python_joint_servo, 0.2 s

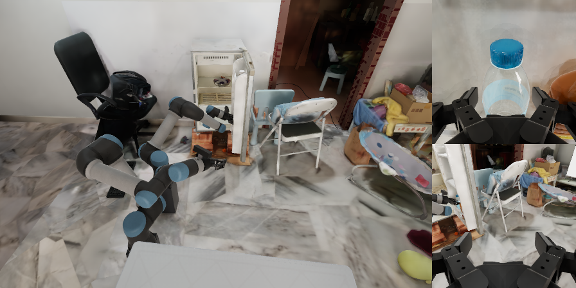R joints -201 -122 122 -122 -24 -56, 417 -28 808, 54 77 -35, 82 -57 0, 85. L joints -129 -39 82 -187 -128 23, 535 887 438, 88 10 -47, 13 -99 3, 75. Camera 468 -908 1589, -5 78 -62, 100 7 0
right.servo_j([-3.517, -2.124, 2.128, -2.134, -0.420, -0.971])
right.gripper.move(0.085)
left.servo_j([-2.247, -0.676, 1.436, -3.265, -2.240, 0.395])
left.gripper.move(0.075)

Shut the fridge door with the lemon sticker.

left.servo_j([-2.237, -0.692, 1.456, -3.265, -2.248, 0.402])
